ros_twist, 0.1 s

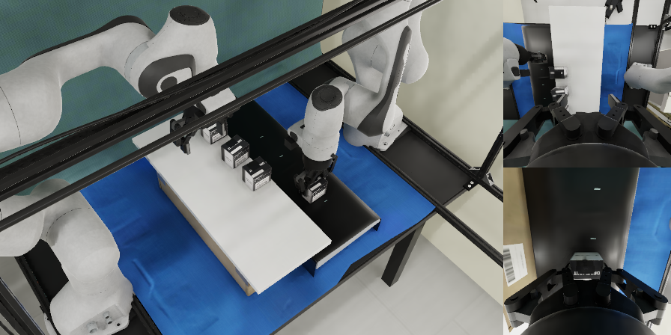R -113 -127 114, 0 0 -100, 1 -100 0, 48. L -4 136 382, 0 -1 -100, 1 100 -1, 85. Camera -683 543 1258, 49 -39 -78, -62 -78 0

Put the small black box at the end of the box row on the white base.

right_twist: {linear: {x: -0.024, y: 0.030, z: 0.166}, angular: {x: 0.00, y: 0.00, z: 0.00}}
right_gripper: {position: 0.008}
left_twist: {linear: {x: 0.000, y: 0.000, z: 0.000}, angular: {x: 0.00, y: 0.00, z: 0.00}}
left_gripper: {position: 0.085}
